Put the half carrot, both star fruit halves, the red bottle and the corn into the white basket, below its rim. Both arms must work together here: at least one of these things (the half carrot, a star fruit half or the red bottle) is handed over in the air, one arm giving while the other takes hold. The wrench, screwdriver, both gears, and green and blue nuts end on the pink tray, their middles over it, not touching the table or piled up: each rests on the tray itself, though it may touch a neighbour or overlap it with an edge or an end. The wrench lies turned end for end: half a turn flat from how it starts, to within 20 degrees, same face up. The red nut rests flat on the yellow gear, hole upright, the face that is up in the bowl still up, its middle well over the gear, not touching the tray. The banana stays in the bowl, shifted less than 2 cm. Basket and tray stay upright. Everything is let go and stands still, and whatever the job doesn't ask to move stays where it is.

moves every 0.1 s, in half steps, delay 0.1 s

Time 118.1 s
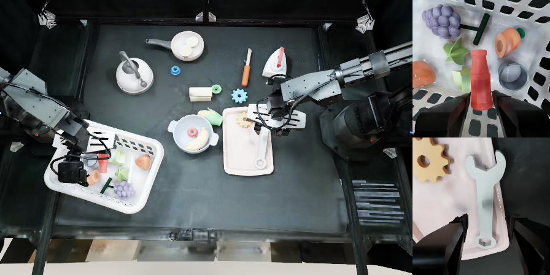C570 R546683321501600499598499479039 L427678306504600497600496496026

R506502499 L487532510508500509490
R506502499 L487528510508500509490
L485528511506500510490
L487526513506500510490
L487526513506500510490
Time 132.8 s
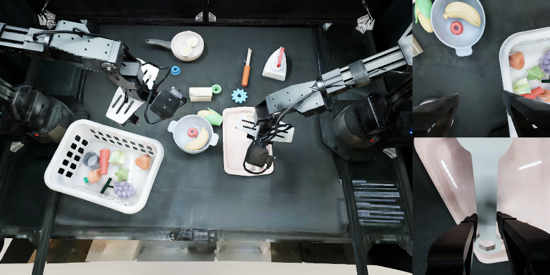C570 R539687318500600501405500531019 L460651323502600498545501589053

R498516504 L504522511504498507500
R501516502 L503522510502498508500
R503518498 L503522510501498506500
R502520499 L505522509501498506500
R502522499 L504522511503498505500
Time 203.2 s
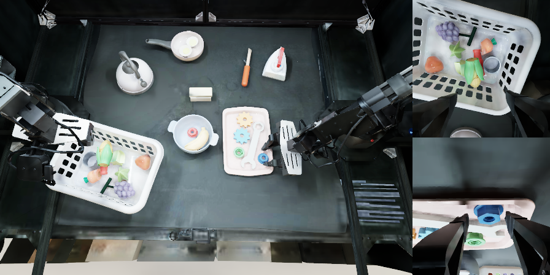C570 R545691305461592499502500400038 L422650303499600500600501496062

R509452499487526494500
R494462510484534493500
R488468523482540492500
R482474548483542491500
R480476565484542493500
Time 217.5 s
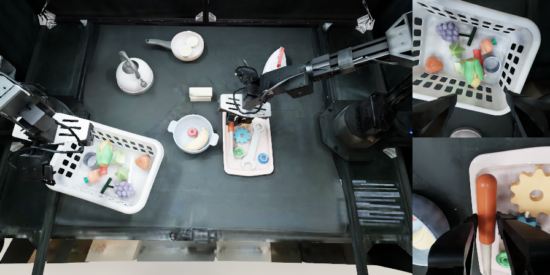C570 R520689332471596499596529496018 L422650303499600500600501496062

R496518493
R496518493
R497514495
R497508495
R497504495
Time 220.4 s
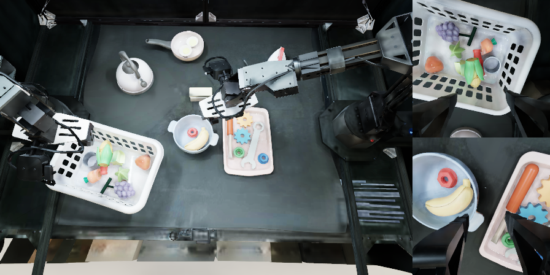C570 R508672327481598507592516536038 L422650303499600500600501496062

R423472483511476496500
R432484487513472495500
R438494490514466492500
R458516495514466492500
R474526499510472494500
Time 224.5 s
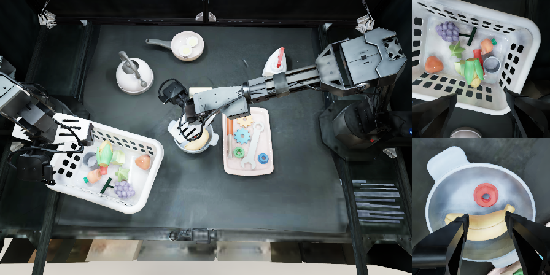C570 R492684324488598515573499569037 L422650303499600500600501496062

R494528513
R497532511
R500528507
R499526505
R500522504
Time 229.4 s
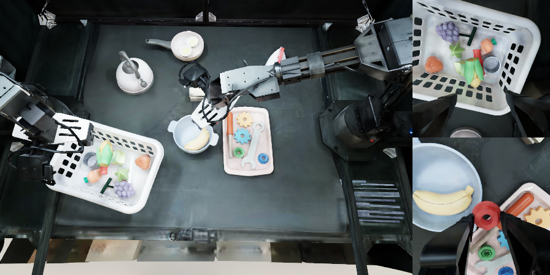C570 R507674330488598514573499568026 L422650303499600500600501496062

R576514523
R576516523
R574522524
R571528523
R562530519
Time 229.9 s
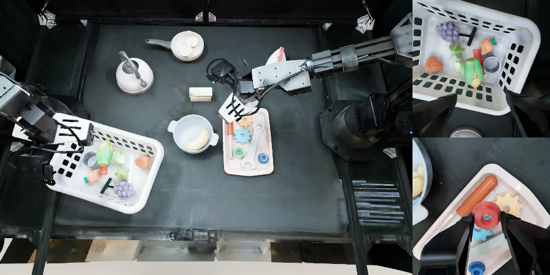C570 R524677335488598514573499568026 L422650303499600500600501496062

R545522513
R525528506
R511534503
R504536502
R503534501
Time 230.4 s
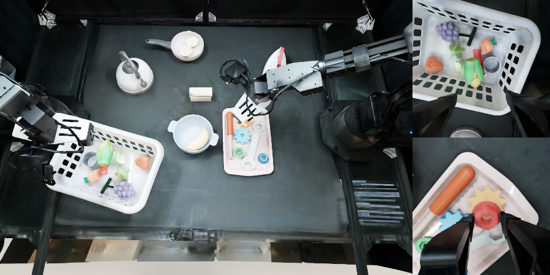C570 R531683338486598514573500569026 L422650303499600500600501496062

R503530501
R504524502
R503522501
R503524501
R504526500
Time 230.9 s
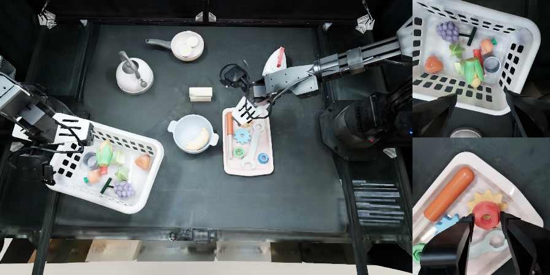C570 R531687338486598514572500569026 L422650303499600500600501496062

R504524500
R503516501
R503512501
R503510501
R503508501
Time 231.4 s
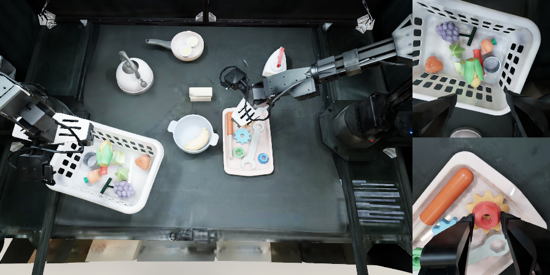C570 R531689338486598514573500569026 L422650303499600500600501496062

R504508500
R504508500
R504508500
R504508500
R504508500
R502506499
R502504499
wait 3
R500502500499500498514
R500502500499500498509
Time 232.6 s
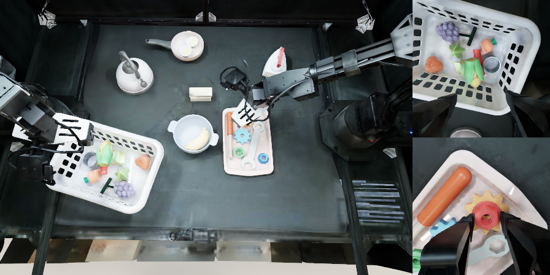C570 R532690338487598514573499568027 L422650303499600500600501496062

R500502500499500498507
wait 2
R497496502
R502466499
R503438494
R523410500500500504528
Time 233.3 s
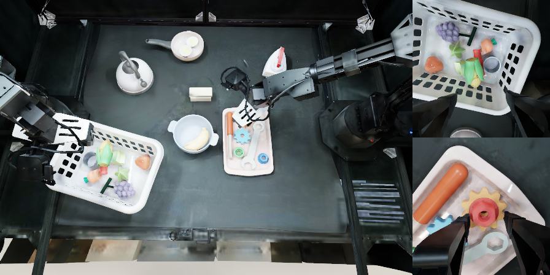C570 R533689338490598514573498568035 L422650303499600500600501496062

R543402507500498504528
R556420513500498504516
R562450515
R555468512
R545476509
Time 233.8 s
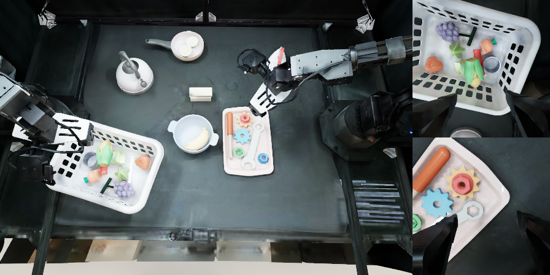C570 R543672340487598514573500569062 L422650303499600500600501496062

R534484506
R538480506
R548474507
R535482505
R517494502
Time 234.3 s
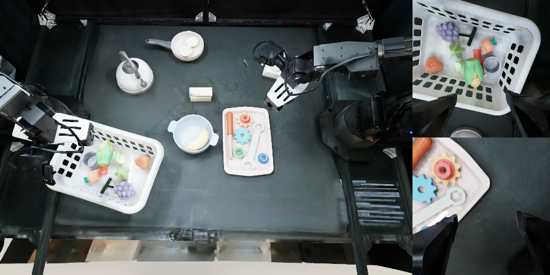C570 R552667341487598514573500569062 L422650303499600500600501496062

R504502500
hold
hold
hold
hold
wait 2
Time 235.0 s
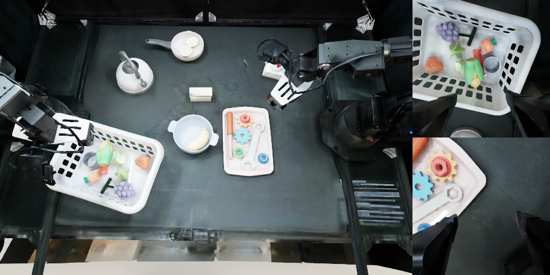C570 R553666341487598514573500569062 L422650303499600500600501496062

hold
hold
hold
hold
hold
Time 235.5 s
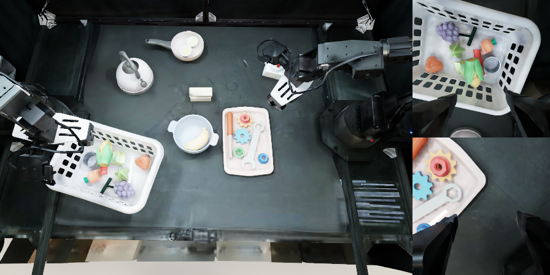C570 R553667341487598514573500569062 L422650303499600500600501496062

hold
hold
hold
hold
hold
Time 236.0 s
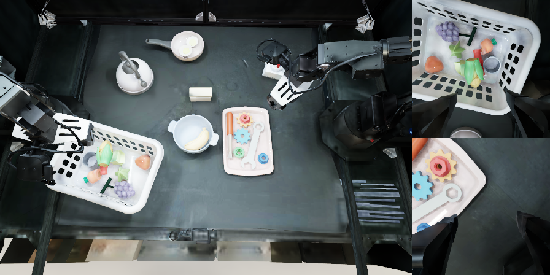C570 R553667341487598514573500569062 L422650303499600500600501496062

done
